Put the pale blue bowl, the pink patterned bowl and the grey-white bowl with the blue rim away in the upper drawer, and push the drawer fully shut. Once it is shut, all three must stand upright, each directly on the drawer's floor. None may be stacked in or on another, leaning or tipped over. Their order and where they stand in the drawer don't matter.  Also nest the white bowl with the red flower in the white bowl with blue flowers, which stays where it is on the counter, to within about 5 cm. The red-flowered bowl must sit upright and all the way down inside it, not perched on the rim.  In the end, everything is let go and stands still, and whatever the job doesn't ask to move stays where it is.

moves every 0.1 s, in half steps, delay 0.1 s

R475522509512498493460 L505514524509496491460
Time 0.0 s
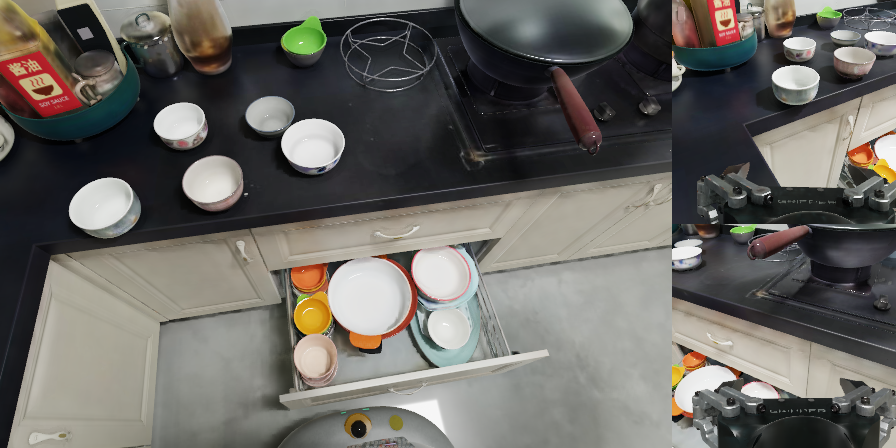C561 R650633312452559565581502559104e650621186 L368630274528556577594501465104e400621151

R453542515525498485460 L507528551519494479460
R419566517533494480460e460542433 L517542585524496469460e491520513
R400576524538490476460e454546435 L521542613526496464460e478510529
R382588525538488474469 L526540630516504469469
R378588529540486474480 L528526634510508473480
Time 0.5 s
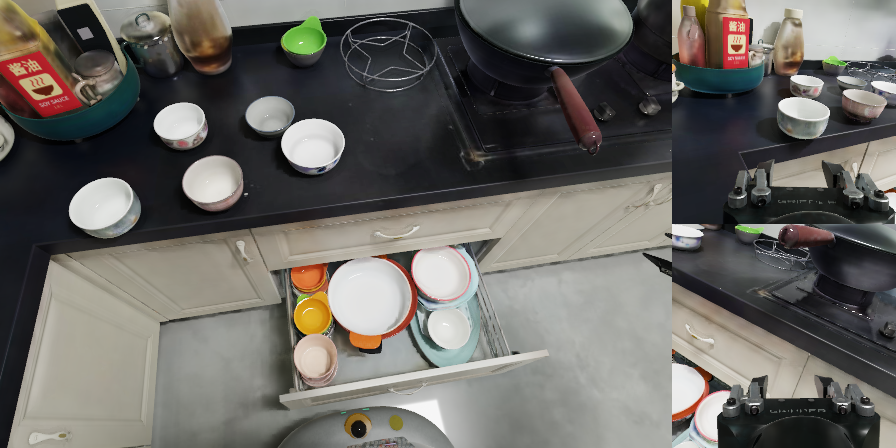C561 R637646318460548578577472557046e643630176 L371635294535534587594486468046e397624156

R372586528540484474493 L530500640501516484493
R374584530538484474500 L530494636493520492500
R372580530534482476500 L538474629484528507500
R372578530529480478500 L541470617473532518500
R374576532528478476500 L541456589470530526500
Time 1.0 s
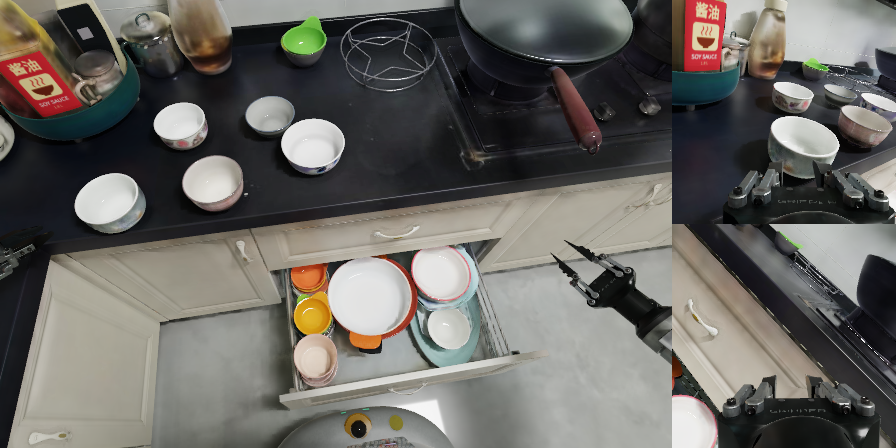C561 R609667327460530587558435549033e637641172 L381636326553538576585477452033e382618187

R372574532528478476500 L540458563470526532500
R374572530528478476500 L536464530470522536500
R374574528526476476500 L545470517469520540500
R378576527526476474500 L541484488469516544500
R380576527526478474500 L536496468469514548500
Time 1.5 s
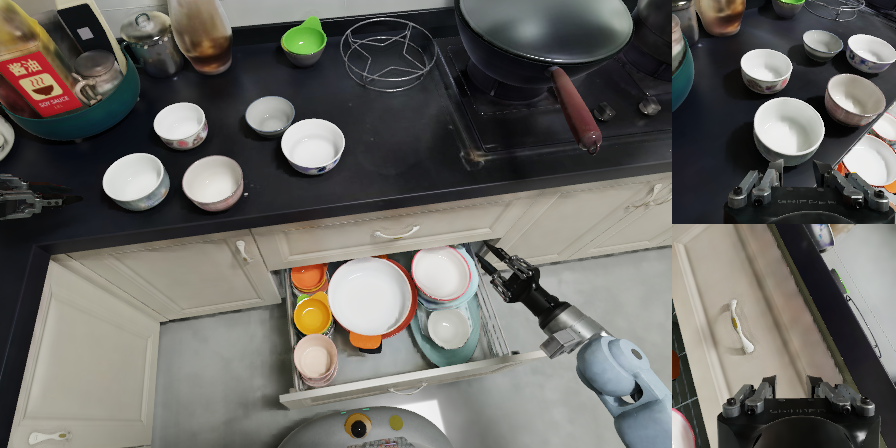C561 R575686337448518584526411536033e643651190 L394631336548575545578487439033e383597217

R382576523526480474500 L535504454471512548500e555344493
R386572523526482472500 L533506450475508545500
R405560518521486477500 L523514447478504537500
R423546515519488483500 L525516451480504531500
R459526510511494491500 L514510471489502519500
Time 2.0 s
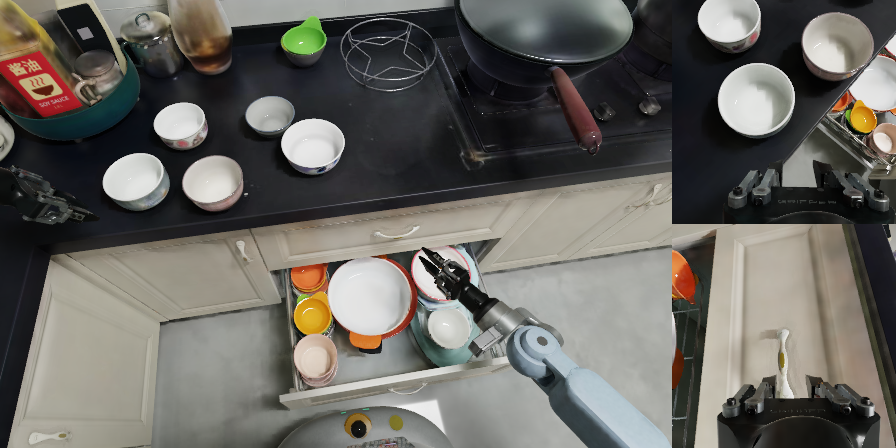C561 R551701341440514579502402519033e642664206 L401634326522594526576500435033e394569217

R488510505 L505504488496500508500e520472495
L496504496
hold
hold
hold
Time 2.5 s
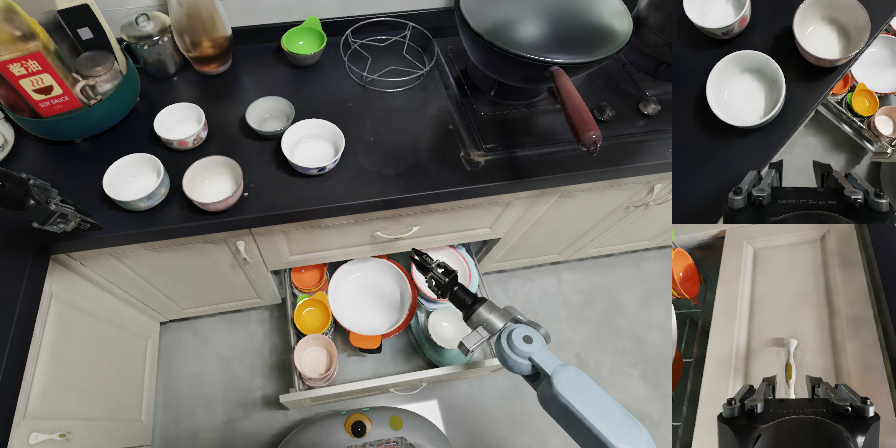C561 R548703342439514578499401517033e639668210 L402635323517596523576502435033e399562217

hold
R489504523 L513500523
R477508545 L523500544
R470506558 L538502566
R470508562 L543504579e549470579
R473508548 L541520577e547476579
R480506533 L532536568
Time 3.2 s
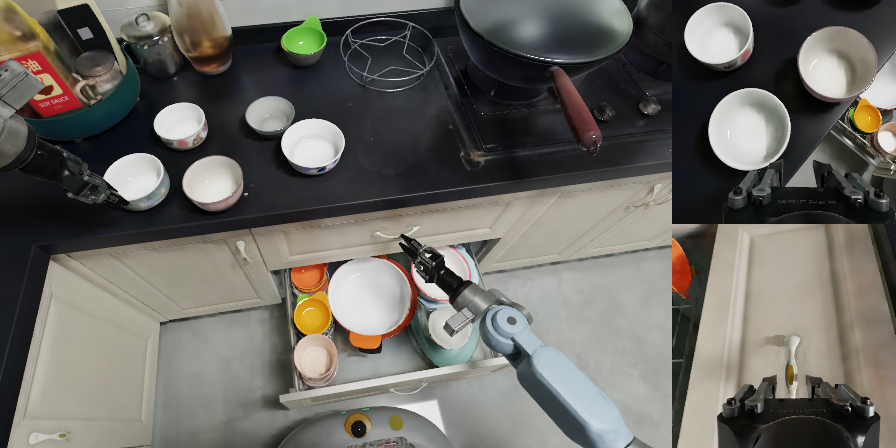C561 R541705354440513579499401516033e633677217 L412635339517596523575503434033e405559230

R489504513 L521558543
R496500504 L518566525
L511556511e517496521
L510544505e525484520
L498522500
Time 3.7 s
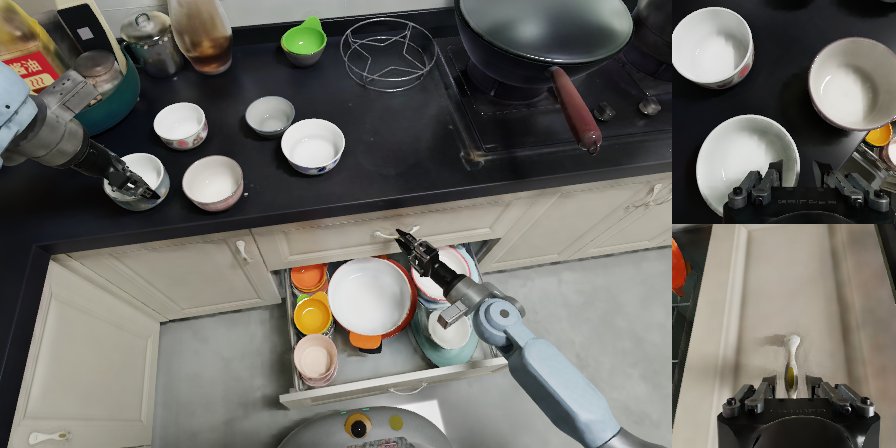C561 R540705356440513579499401516033e631679220 L416648347517596523576502435033e409559239

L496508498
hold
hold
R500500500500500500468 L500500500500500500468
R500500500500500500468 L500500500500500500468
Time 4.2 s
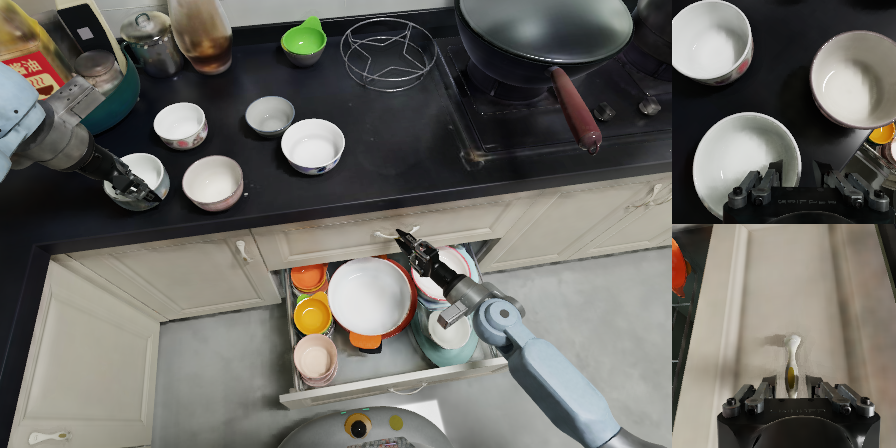C561 R540705356440514579499401517028e631679220 L415649346517596523576502435028e411557240

R500500500500500500478 L500500500500500500478
R500500500500500500490 Le533474510
R500500498500500500490 Le543468513
R500500498500500500490 L492500498
R506500472 L492476498
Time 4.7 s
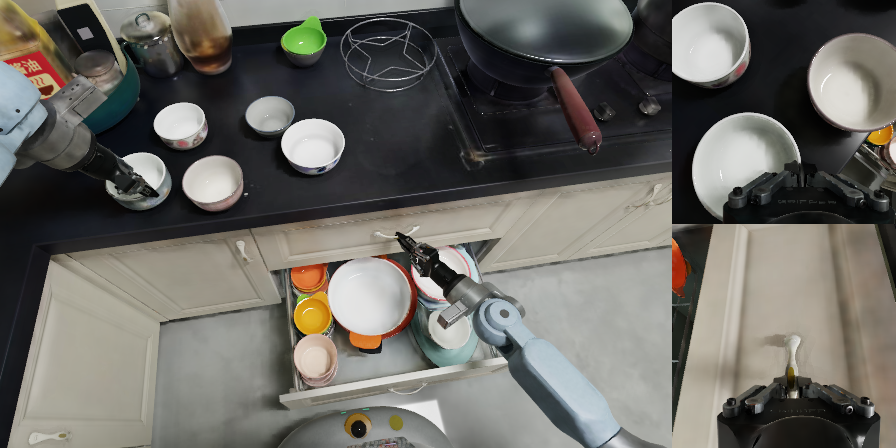C561 R540705356440514579499401517012e632678218 L416649346517596523576502435005e417553242

R509500444 L500452500
R513500415 L506422500e556458497
R516500401 L508408498e568450494
R517500389 L506418494
R517500385 L506434492
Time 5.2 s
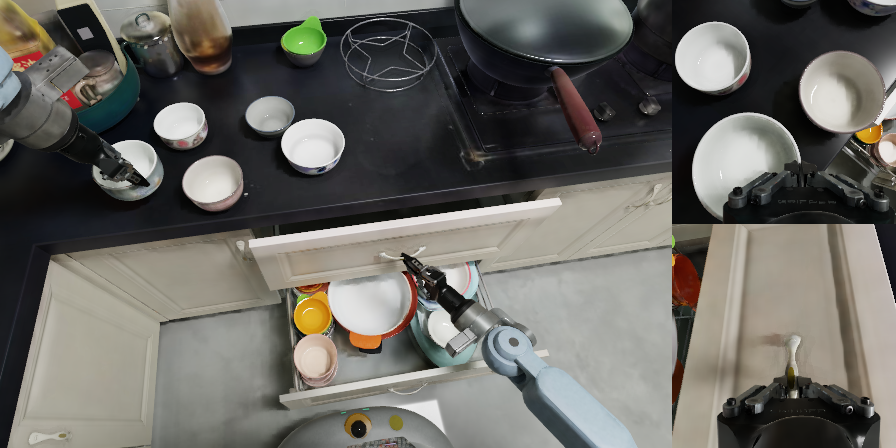C561 R543705339440513579499401516012e637671207 L418636344517596522575501434005e422549241

R517500385 L506464494
R517500385 L500482500e544478507
R517500383 L498494502e547480513
R517500383 L494494502
R517502389 L494492502
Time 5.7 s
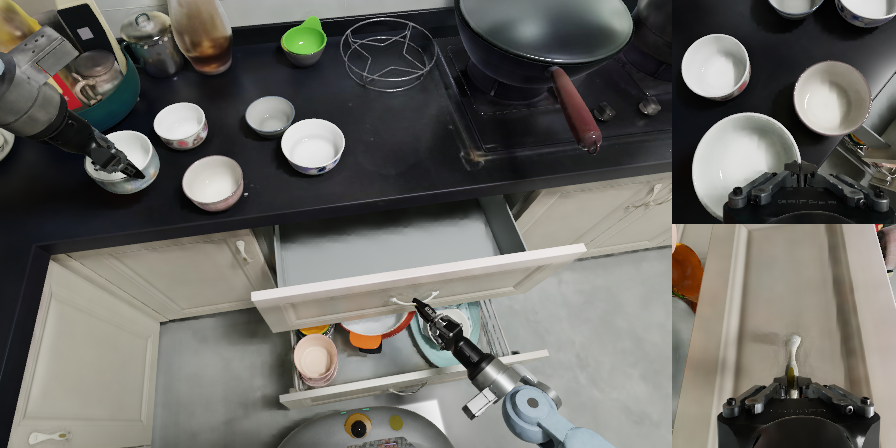C561 R547705310440513579499401516012e642653189 L419630343517596522576501435005e429545240

R516502397 L498492502
R513502413 L500492502e534488508
R511502425 L500496502e531488510
R507500458 L494500500
R503500484
